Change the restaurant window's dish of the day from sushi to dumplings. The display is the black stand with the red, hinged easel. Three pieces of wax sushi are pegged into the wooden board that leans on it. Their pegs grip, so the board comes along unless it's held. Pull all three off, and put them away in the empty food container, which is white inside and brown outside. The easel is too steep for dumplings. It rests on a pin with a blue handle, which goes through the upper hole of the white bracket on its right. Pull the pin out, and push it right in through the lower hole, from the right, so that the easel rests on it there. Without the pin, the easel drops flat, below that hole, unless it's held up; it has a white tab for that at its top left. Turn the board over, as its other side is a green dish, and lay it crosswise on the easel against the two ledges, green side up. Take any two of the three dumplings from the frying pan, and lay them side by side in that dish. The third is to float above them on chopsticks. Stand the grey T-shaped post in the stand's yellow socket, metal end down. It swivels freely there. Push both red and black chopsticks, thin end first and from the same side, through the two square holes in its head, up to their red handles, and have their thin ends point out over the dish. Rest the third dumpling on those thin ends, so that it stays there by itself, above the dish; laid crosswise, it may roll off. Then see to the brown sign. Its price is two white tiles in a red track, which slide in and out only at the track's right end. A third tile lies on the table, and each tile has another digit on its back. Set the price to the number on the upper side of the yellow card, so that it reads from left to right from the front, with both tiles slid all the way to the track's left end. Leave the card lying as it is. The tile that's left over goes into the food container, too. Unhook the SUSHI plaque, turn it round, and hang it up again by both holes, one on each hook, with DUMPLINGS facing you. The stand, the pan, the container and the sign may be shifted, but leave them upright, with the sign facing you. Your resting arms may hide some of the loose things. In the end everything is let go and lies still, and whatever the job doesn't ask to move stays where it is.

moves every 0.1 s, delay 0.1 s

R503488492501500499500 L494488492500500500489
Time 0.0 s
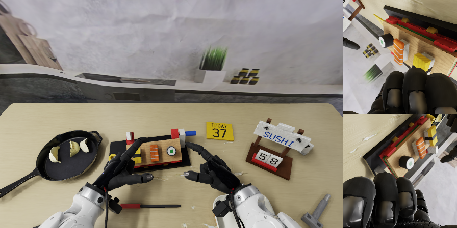C546 R508623315402518503491471405094e579590202 L478624320595525519479505598097e412592203

R507475483502500497500 L489477484501499500489
R500481489506499494500 L478486496504496502460
R490493499509499491500 L472499510506493503460
R487499502507499492500 L472505514506493503485
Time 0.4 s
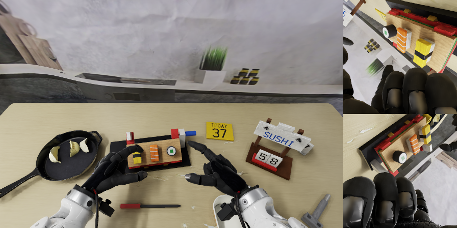C546 R508617312404527505489480403094e582589200 L471619319593526525474499597045e409590201

R485500504507499492494 L475509517506493503464
R485501507509499491494 L475512523507492503463
R486502506507499492500 L479511521506493503491
R484504507508499490500 L493513518503496502496
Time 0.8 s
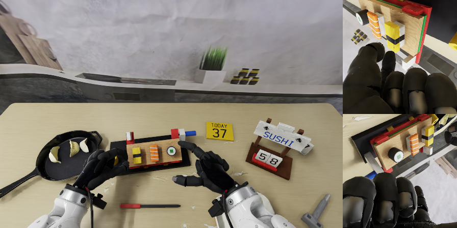C546 R503617314408538508488492401088e580591204 L461623326589527537465489593004e411591204

R481505509511499488500 L505516517501499500495
R478505509512498487495 L507510510
R479505509511498487495 L503503504
R479504510511499487495
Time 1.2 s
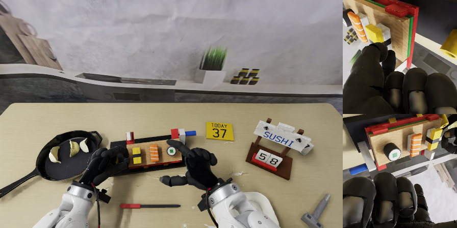C546 R495619318417554514490511401083e576592209 L462627331589527538464489592000e414593208

R479505510511499487500
R478505509511498487500
R479505509512498487500
R479505509512498487495
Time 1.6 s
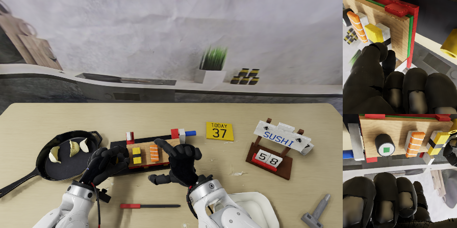C546 R487621322429566524496530405080e572594216 L462627331589527538464488592000e414593208

R479506509511499487495
R480505509510499488500
R483504507509499490500
R487503506507499492500
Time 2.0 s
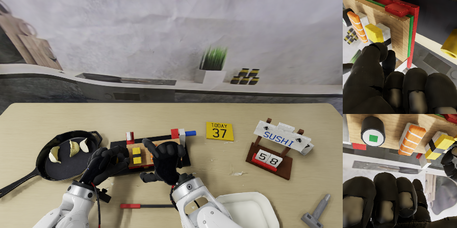C546 R480623326441573535504545411075e567595222 L463627331589527538464488592000e414593208

R492503503503499495500
R493502503503499496494
R493503503504499495494
R492502503504499495500
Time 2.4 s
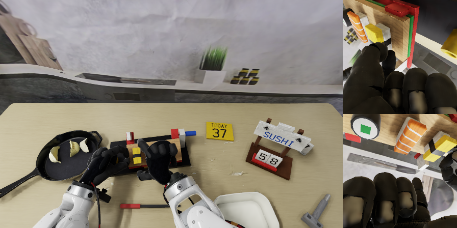C546 R477623327446575538508550414069e565595225 L463627331589527538464488592000e414593208

R493502503504500496500
R493502503504500496500
R493503502503499496500
R495501501502499497500
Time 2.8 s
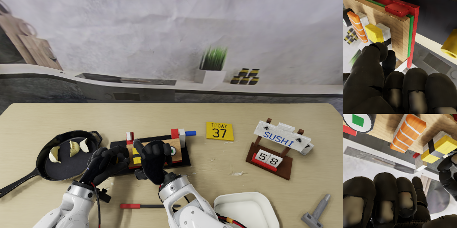C546 R474624328450576542512554417069e563595227 L463627331589527538464488592000e414593208

R498500500
hold
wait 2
L500502503
L500504505
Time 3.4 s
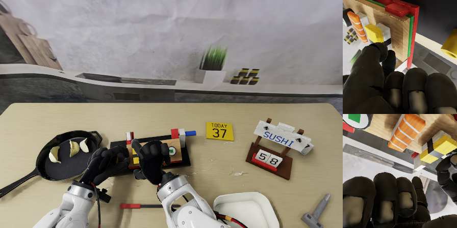C546 R474624328451576542513554417069e563594228 L463627331589527538464488593000e414593209

L500503504
L500504503
L500505504
L499505504
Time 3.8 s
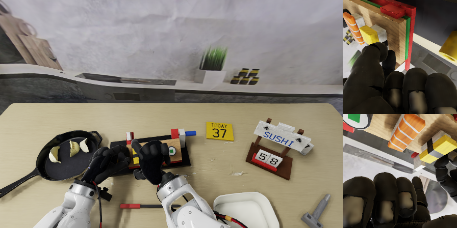C546 R474624328451576542513554417069e563594228 L463629333589527538464488593000e415593211

L499504504
L499505504
L500505504
L500500500
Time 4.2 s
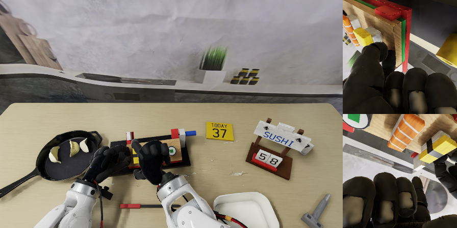C546 R474624328451576542513554417069e563594228 L463630334589526538464488592000e416594213

L500500500500500500500
hold
hold
hold
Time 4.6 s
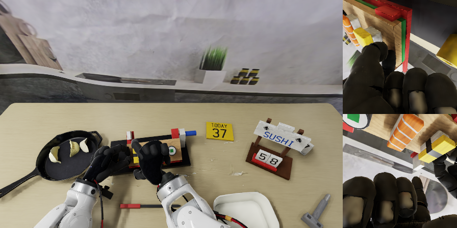C546 R474624328451576542513554417069e562594228 L463630334589526538464488592000e416594213

hold
R497508505
R494516509
R494518510
R496516509
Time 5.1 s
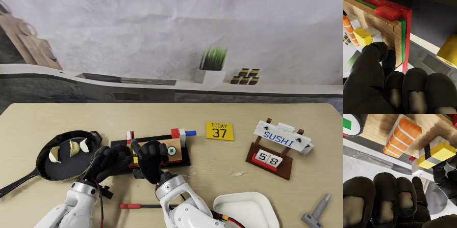C546 R472629331451576543513555417069e559594230 L463630334589526538464488592000e416594213

R496514509
R496513509
R498507506499501501460
R501502503499501501460
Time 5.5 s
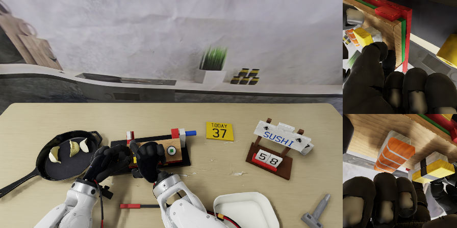C546 R469632334450575543513555418048e554594233 L463630334589526538464488592000e416594213

R504505500499501500460
R505506500499501499460
R505506500499501499460
R505503498
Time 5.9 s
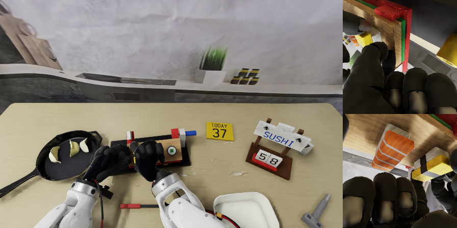C546 R469632334450575543512555418047e554594233 L462630334589526538464488592000e416594213

R505500496
R504495492
R502491490
R501484485
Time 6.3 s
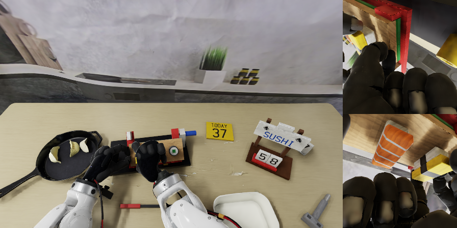C546 R471630332452576543512554417047e557594231 L463630334589526538464488592000e416594213

R501479481
R500485487
R499494494
hold
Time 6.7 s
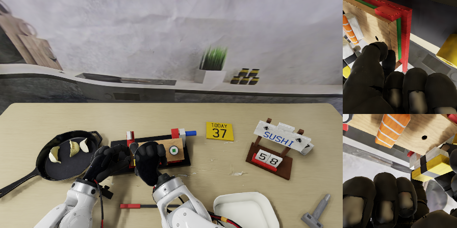C546 R471624328451576543512555417047e562595228 L463630334589526538464488592000e416594213

hold
hold
R514499493498496497490 L504496497499500502500
R527496487497492494490 L507492493498500504500
R534493486497491493490 L510488491498500505500
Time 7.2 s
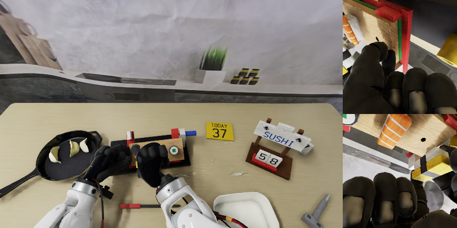C546 R477624325453580538520551416047e568593227 L464628333588529538464488593000e416594212

R532492486497491494490 L516493495497500507500
R532493486497491493490 L524498499497500509500
R532495486497491493490 L527500500497500509500
R532495486497491493490 L518497501499500504500
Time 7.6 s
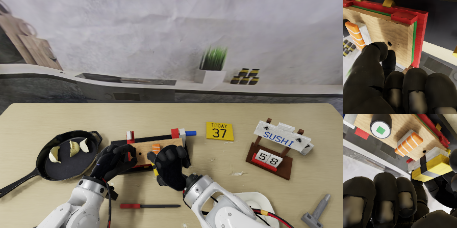C546 R490623318457586527537544418047e585587225 L471629332582543537464489593000e416594210

R533497486497491493490 L507495501
R532497487497491493490 L501498501
R532498487497491493490 L501498501
R532498487498491493490 L501498500
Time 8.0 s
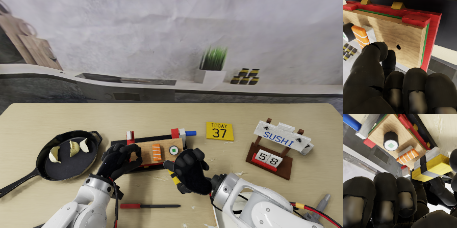C546 R503623312464592516552534422047e598577223 L472628332582543537464489593000e417594210

R532499487498491493490 L501498500
R532500487497491493490 L501498500
R533500487497491493490 L501498500
R532499488497491493490
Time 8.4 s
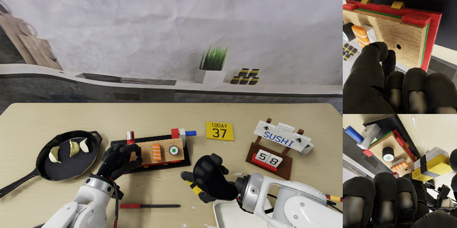C546 R517624305472596507566525429047e607567222 L473628333582543537464488593000e417594210

R532501488497491493490
R532502488498491494490
R533504488498491493490
R533507488497492492490
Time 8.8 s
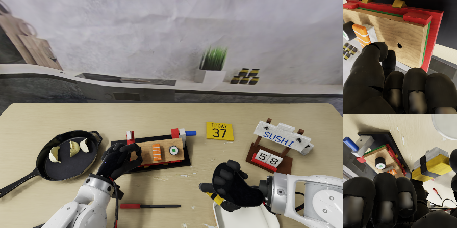C546 R530626299482598500577514438047e613558221 L473627333582543537464488593000e417594210

R532508488497492493490
R532509488497492493490
R521506493498495496490
R514510496498497497490
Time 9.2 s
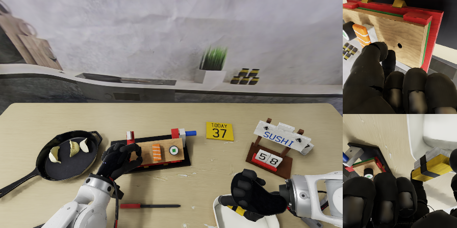C546 R541629294491599495584505446047e616553221 L473627333582543537464488593000e417594210

R513515494498496497490
R513516495498497497490
R509511497499498498490
R504510499
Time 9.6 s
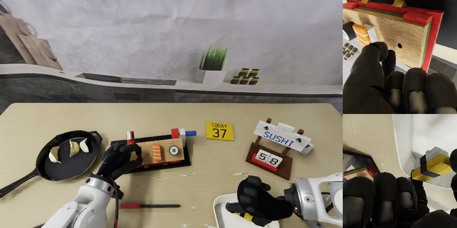C546 R546634292496600493587500451047e615553221 L473627333582543537464488593000e417594210

R501510500
R500509500
R500507501
R500507500
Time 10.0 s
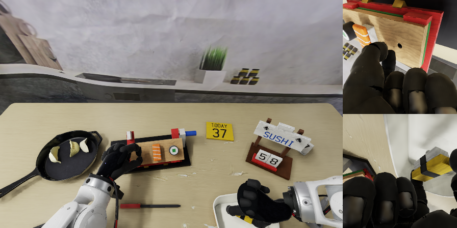C546 R546638292496600492587500451047e615555222 L473627333582543537464488593000e417594210

R499507500
R499508500
R500506500
R500502501500500501516
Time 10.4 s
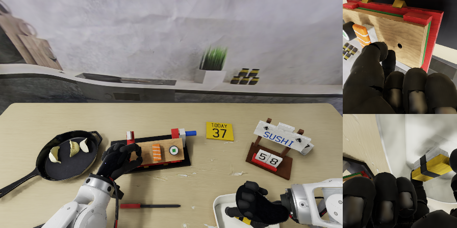C546 R546641292496600492587500451047e614557222 L473627333582543537464488593000e417594210

R500500501500500501516
R500500501500500500513
hold
hold
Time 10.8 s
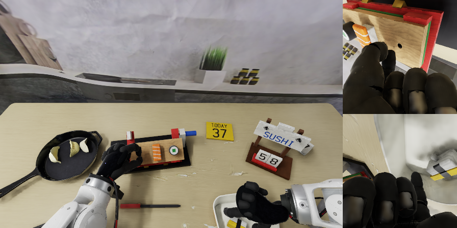C546 R546641292496600493587500451058e614557222 L473627333582543537464488593000e417594210

hold
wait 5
R499484500
R499469501
R487469510503505504500
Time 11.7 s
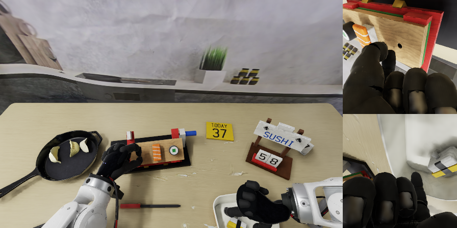C546 R546635292496600492587500451058e614556222 L473627333582543537464488593000e417594210

R476479517504509508500
R479489510502506506500
R479494512503507506500
R473495517504510508500
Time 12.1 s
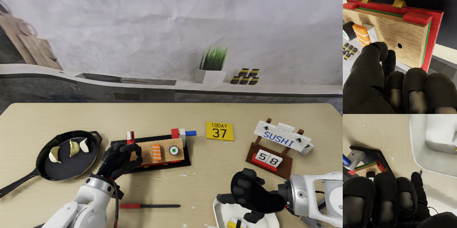C546 R536630299485599499579511439058e614557221 L473627333582543537464488593000e417594210

R477497512503508507500
R477497513503508507500
R473496518504511509500
R477497514503508508500
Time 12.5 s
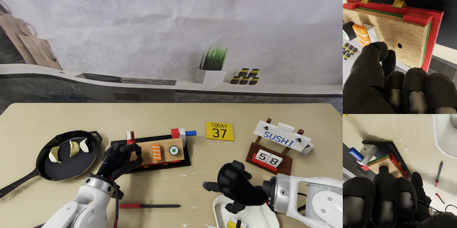C546 R527628305475597506569522431058e610563221 L473627333582543537464488593000e417594210

R479498513502508507505
R475497519504511508505
R478497513503508507500
R479499513502508506500
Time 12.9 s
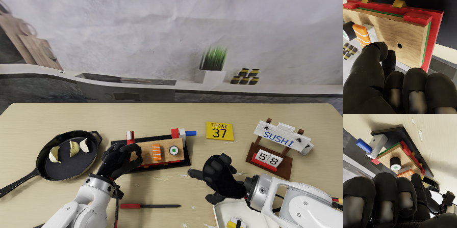C546 R517627311467593513558532425062e604572221 L473627333582543537464488593000e417594210

R475499518503511508500
R477498513503508507500
R478500512502508506500
R475499517503511508500
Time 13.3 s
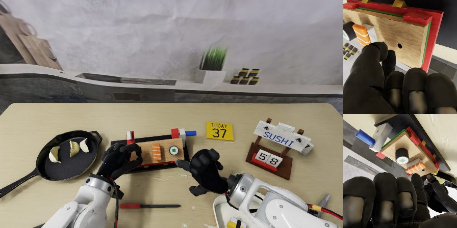C546 R508626318461589523544540419062e596580222 L473627333582543537464488593000e417594210

R477499512503508507500
R479500512503508507500
R479499515503509507500
R477499513502508507500
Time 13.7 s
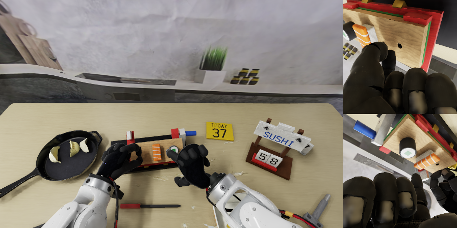C546 R498626324455583533528548417062e586587223 L473627333582543537464488593000e417594210

R488499508501504504500
R491499506501503503505
R491499508502505503505
R489498507502504503500
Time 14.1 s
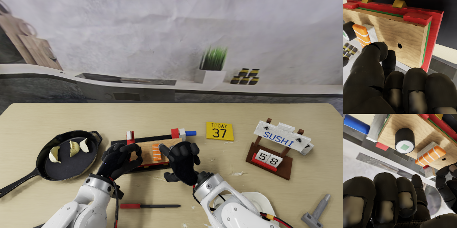C546 R493625327453580538519551416066e579590224 L473627333582543537464488593000e417594210

R491500505501503502500
R494499505501503502500
R494499504501503502500
R494499505501502502500
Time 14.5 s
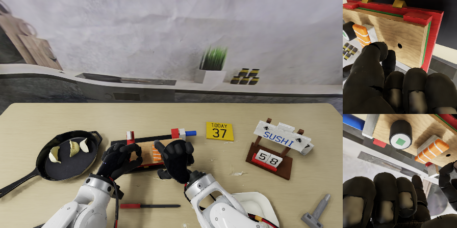C546 R490625329452578541514552416066e574592224 L473627332582543537464488593000e417594210

R494499504501502502500
R495499504501502502500
R497500502
hold
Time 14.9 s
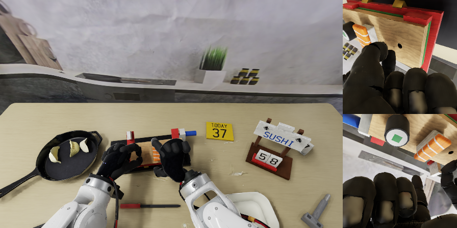C546 R488625330451576542512554416066e571593225 L473627332582543537464488593000e417594210

hold
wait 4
L500501503
L500502506499501500500
L499502506
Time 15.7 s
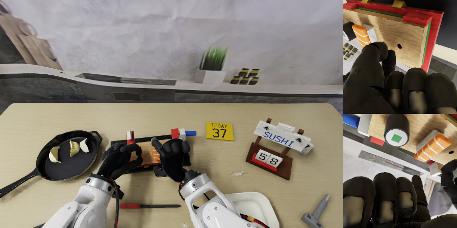C546 R488625330451576542511554416066e571593225 L473628333583543536465489593000e417594211

L499502505
L499504504
L499505505
L499505505
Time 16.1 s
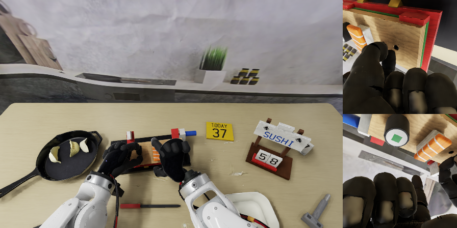C546 R488625330451576542511554416066e571593225 L472630335583543536465489593000e418594213

L499505505
L500505505
L500503503
L500500500
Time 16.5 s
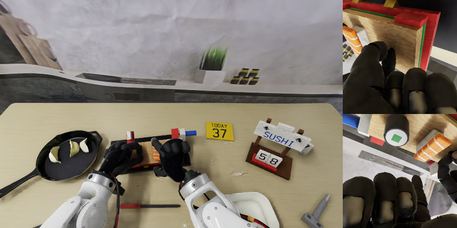C546 R488625330451576542511554416066e571593225 L473630336583543536465488593000e418594214

L500500500
hold
hold
hold
